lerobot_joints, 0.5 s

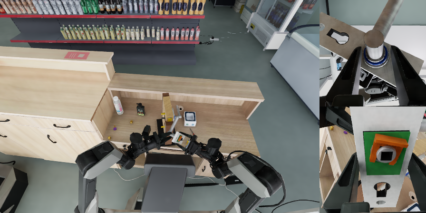R joints 31 95 -23 -72 25 -37, 305 -85 342, 56 82 -7, 73 -46 50, 52. L joints -45 112 -42 -74 -19 -86, 310 -37 357, 44 -90 2, 2 4 100, 34. Camera -59 5 1013, 65 1 -76, 1 -100 0
{"right_j1.pos": 31.2, "right_j2.pos": 95.0, "right_j3.pos": -22.7, "right_j4.pos": -72.0, "right_j5.pos": 25.0, "right_j6.pos": -37.3, "right_grip.pos": 49, "left_j1.pos": -44.7, "left_j2.pos": 112.2, "left_j3.pos": -42.2, "left_j4.pos": -73.9, "left_j5.pos": -19.3, "left_j6.pos": -86.2, "left_grip.pos": 32}

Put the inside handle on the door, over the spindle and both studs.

{"right_j1.pos": 31.2, "right_j2.pos": 95.0, "right_j3.pos": -22.7, "right_j4.pos": -72.0, "right_j5.pos": 25.0, "right_j6.pos": -37.3, "right_grip.pos": 11, "left_j1.pos": -45.3, "left_j2.pos": 113.6, "left_j3.pos": -44.5, "left_j4.pos": -73.0, "left_j5.pos": -18.8, "left_j6.pos": -86.4, "left_grip.pos": 30}
